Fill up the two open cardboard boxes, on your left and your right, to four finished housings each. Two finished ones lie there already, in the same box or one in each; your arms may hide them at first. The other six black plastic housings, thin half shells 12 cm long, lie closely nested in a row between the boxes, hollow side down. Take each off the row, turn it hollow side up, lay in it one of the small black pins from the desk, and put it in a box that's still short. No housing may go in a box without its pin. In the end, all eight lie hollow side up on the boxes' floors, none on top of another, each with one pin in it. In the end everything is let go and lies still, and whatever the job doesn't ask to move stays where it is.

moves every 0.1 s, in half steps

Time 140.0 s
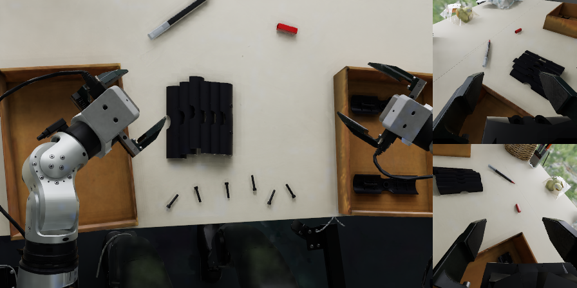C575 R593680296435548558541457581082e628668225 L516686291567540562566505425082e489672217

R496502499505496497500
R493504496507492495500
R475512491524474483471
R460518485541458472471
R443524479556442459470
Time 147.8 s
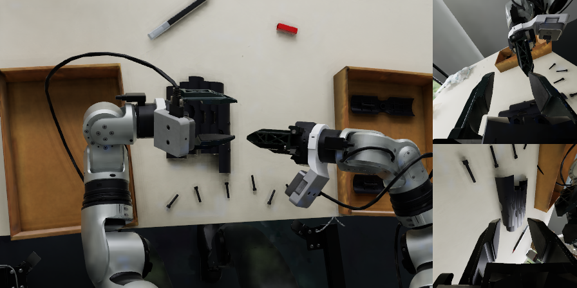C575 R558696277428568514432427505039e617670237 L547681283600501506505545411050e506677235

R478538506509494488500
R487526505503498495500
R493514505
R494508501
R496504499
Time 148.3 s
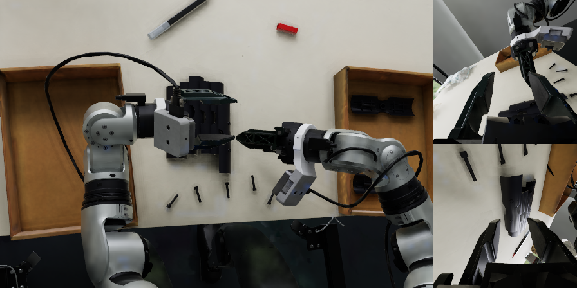C575 R556701278431571515428430501039e615672238 L547681283600501506505545411050e506677235

R496502499
R496502499
R496502499
hold
hold
hold
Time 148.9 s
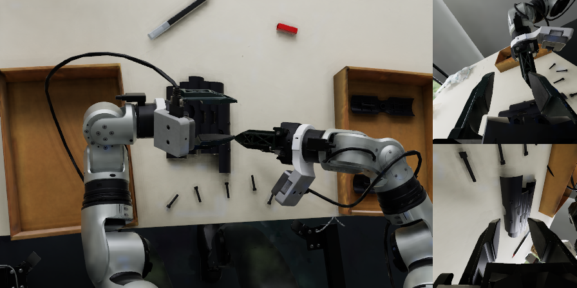C575 R555701278431571515428430501039e614672238 L547681283600501506505545411050e506677235

hold
R480518506
R463534510500498502500
R469536510
R486528507
R495516503
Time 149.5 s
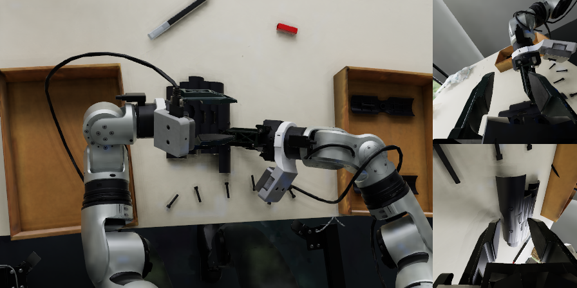C575 R550706279430570514429430500039e610673240 L547681283600501506505545411050e506677235

R496508501
R498504502500502500491
R498502502500502500491
R498502500500500500479
R498502498500500500483
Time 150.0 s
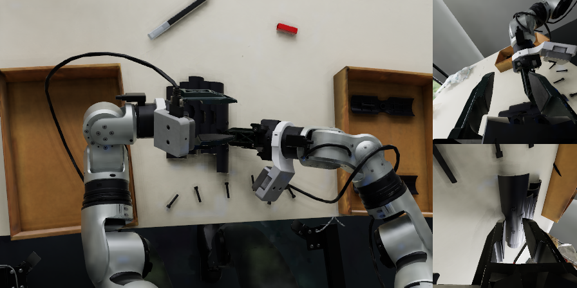C575 R549707280430570515429430500024e609673240 L547681283600501506505545411050e506677235

R498502500500500500491
R500502500500500500492
R500502498500500500492
R500502498500500500492
hold
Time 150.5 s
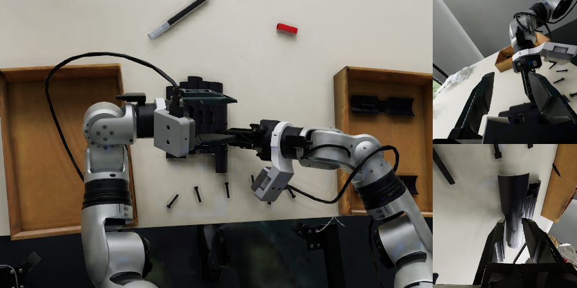C575 R549707280430570515429429500023e609673240 L547681283600501506505545411050e506677235

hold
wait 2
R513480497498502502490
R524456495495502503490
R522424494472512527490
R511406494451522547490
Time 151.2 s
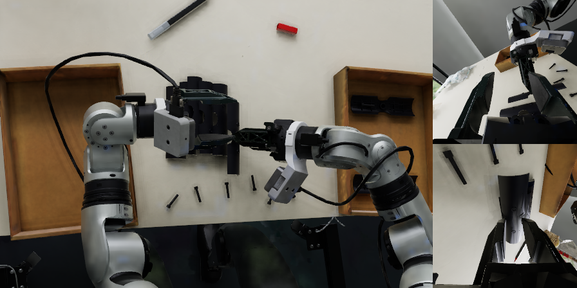C575 R553700278427568511433426510023e612672239 L547681283600501506505545411050e506677235

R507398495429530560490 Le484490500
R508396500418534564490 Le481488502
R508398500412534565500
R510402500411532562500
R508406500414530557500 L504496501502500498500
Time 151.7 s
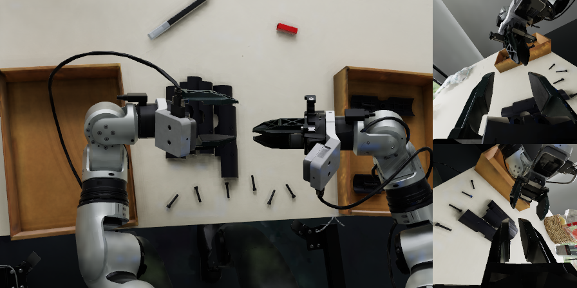C575 R555681277406534501476431568013e616672237 L548681282600501506505545411050e504676235

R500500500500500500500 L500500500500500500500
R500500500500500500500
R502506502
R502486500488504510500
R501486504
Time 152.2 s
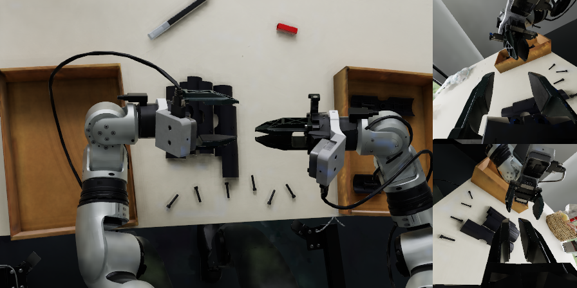C575 R555681277405532501479435573013e616672236 L548681282600501506505545411050e504676235

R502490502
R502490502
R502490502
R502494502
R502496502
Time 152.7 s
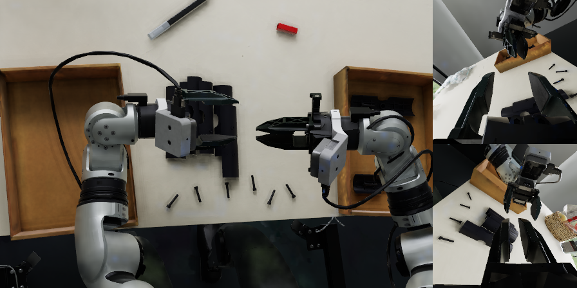C575 R555680277405530501480435573013e616672236 L548681282600501506505545411050e503675235

hold
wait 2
R500502500503500497500 L467496499
R500504500508498493500 L435490498
R500516500528488473522 L437490498
R500526498549480455522 L462494498
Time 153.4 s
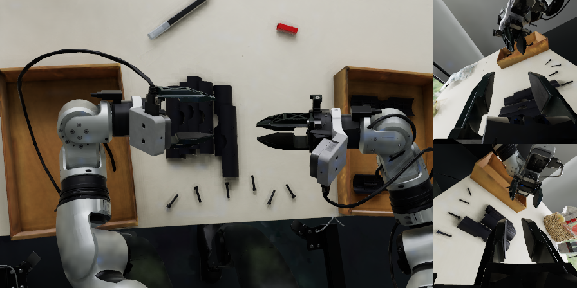C575 R555680278407537501473430566027e616671237 L539679282600502506505545411050e499672236

R503540495563472438517 L489502495
R504546493568470431507 L497502497
R503550495564466424500 L500502498
R505552497559466419500 L498502500
R507554497549466417500
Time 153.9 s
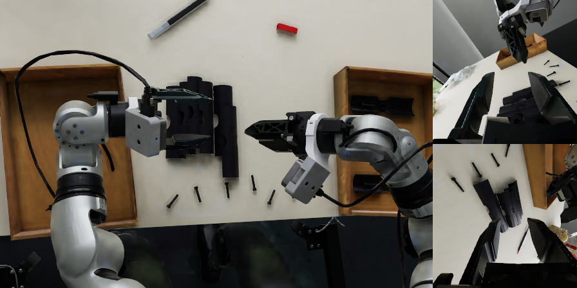C575 R556688277438578509424438518039e615665243 L538679282600501506505545411050e498670237

R507554497539466416500
R502556500523476440500
R497560505514486462500e477486522
R499550506506496483500e492490510
R496532507504498493500 Le493490503
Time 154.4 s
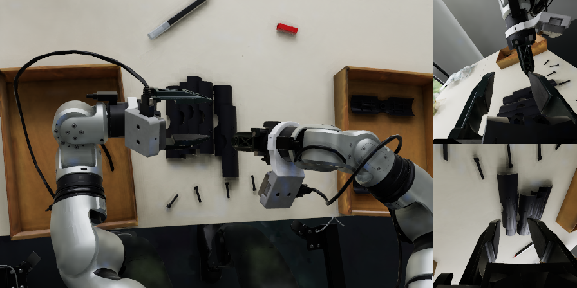C575 R555698277465593514406465498039e610662249 L538680282600501506505545411050e498670237

R497518503 Le493490503
R499508506
R497502503
R497500503
R497500503
